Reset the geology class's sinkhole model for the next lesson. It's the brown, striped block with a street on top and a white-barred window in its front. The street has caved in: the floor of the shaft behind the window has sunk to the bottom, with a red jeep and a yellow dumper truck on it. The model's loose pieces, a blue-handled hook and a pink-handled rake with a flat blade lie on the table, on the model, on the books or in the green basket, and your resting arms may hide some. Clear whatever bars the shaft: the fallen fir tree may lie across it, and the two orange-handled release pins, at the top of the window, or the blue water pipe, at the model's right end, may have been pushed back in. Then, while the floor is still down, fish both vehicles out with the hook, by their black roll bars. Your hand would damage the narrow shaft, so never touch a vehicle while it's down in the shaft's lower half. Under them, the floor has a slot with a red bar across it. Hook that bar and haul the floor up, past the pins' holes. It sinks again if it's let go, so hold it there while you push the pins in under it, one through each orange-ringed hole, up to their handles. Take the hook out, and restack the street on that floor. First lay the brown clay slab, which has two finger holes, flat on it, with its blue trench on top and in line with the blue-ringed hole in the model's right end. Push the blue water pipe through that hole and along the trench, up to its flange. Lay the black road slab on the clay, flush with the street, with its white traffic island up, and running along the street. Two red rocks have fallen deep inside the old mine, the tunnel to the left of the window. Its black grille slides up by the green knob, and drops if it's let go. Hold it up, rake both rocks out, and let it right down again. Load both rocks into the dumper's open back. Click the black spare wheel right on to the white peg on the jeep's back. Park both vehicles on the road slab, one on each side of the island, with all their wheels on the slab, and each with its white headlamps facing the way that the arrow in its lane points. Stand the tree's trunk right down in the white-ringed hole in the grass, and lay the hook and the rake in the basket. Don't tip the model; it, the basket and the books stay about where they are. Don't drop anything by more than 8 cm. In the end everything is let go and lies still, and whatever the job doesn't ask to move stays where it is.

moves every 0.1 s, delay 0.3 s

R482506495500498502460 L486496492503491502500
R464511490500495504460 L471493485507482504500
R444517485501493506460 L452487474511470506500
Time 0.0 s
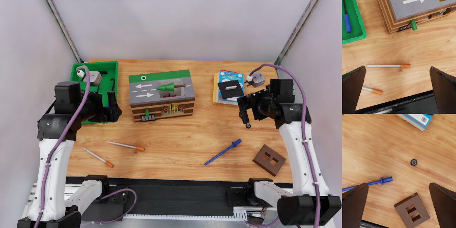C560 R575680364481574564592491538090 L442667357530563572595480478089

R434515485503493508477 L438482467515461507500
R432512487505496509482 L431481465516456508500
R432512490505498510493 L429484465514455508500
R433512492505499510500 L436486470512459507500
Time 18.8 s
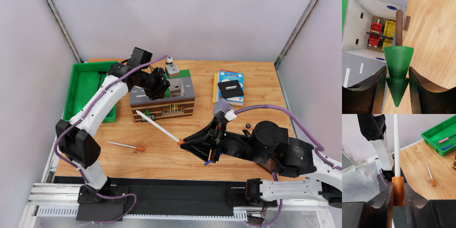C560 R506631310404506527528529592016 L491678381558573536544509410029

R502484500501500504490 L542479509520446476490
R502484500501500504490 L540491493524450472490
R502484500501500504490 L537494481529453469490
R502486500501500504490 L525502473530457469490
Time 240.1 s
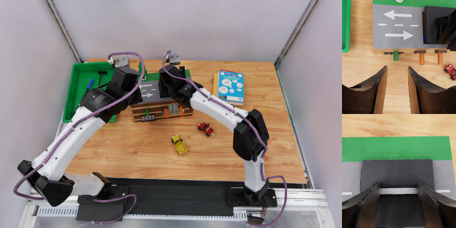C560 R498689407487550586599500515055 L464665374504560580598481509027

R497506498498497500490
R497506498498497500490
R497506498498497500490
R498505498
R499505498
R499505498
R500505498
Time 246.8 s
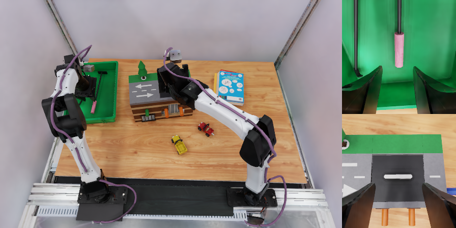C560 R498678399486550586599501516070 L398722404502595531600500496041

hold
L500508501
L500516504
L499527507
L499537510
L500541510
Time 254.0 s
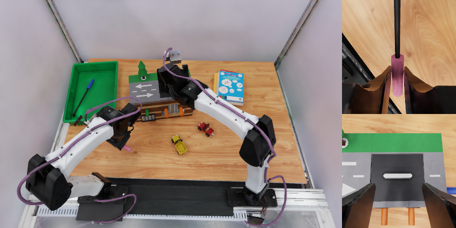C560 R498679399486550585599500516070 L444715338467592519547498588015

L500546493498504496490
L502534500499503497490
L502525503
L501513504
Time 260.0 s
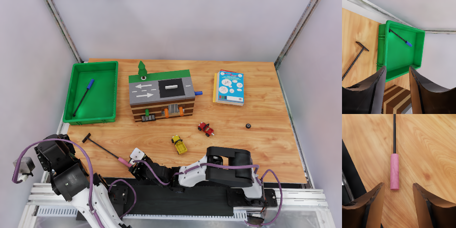C560 R454725325417528548550499587043 L397674331429546554489417555030

L501499503
L502502502
L501503501
L501503501
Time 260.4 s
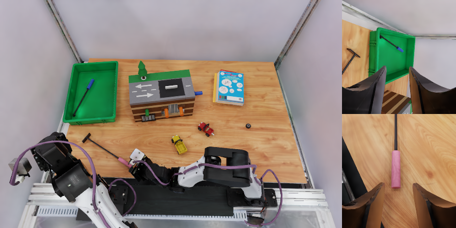C560 R454727325417529547549500587043 L396670331427540555491415551030

L500503500
L499503500
L499503499
L500503500
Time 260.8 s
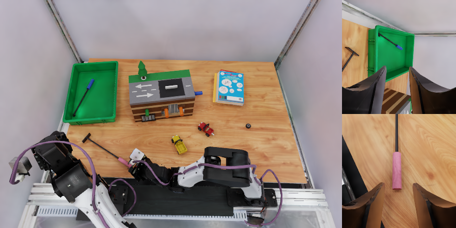C560 R454726325417529547549500587043 L397670331428540556492415551030

L500503500
L500503499
L500502499
L500502499
R493503504 L500502499
R486506507 L500502499
R478510511 L500502499
R477514515
R483518513
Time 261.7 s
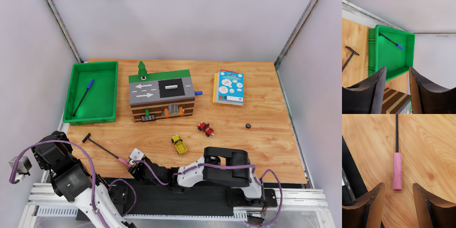C560 R452726325416528547549500587043 L397671331428541556491415552030

R491520512
R499520509500501497500
R501517506
R500508506
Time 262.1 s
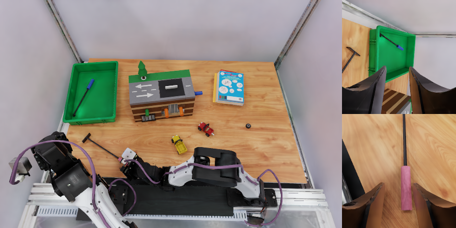C560 R444730327416528546549501587043 L397671331427542555491415552030

R500501506
R501501506
R502501506
R502501506
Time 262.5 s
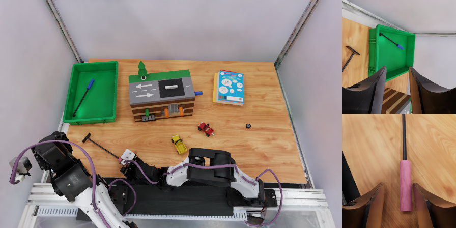C560 R444734327416529546549501587043 L397671331428542555491415552030

R502501506
R502501505
R501501503
hold
hold
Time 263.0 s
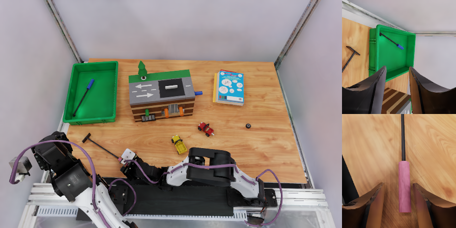C560 R444734328417529547549501587043 L397671331428542555491415552030

hold
R501501500501500499460
R501501500500500500460
R501501500500500500472
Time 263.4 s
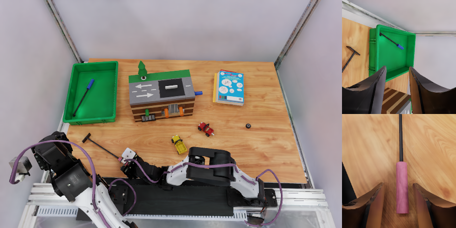C560 R444734328417529547549501587043 L397671331428542555491415552030

R501501500500500500486
R501501500500500500486
R501501500500500500486
hold
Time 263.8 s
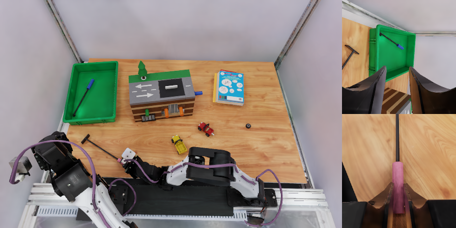C560 R444734328417529547549500587015 L397671331428542555491415552030

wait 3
R501489500 L499498514501504500506
R502477500 L498496527502509500506
R515471495499507499490 L503498548505517500500
R529465491499513499490 L505500563507521499500
R543467487498521499490 L515504572509526499500
R550474483498526500490 L522502574512529499500
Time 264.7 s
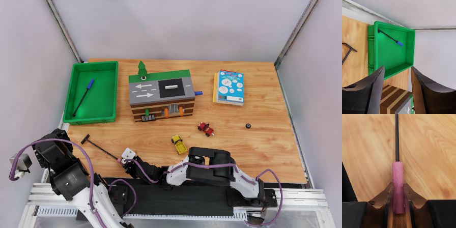C560 R445734328417530547549500587015 L397671336432542560494415553036

R554484482497529500490 L528505570514529499500
R560491487497531499490 L533507567516530499500
R563492491497533498490 L540510562516531500500
R565490492498534499490 L543512559517531500500
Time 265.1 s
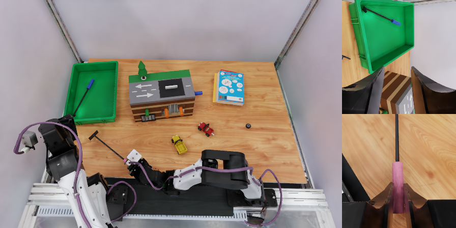C560 R455726322426530560563500578015 L402678356452543576505414551036

R565489492499534499490 L551513543517531500500
R568492493500534498490 L557514528517531500500
R563496504501531497490 L563513514517532500500
R555493513502528497490 L566511509518532499500
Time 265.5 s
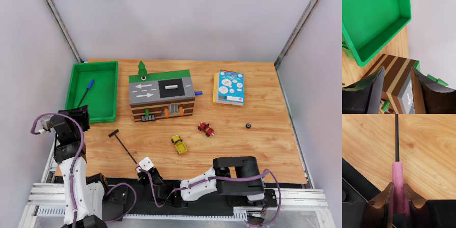C560 R469724316443534575580503559015 L414690372478540589514411544036

R539490522504521499490 L567513507516532499500
R526487526505514500490 L569514506515532498500
R516485521506509501490 L565511504515530498500
R512484516506506501490 L562504503516528497500
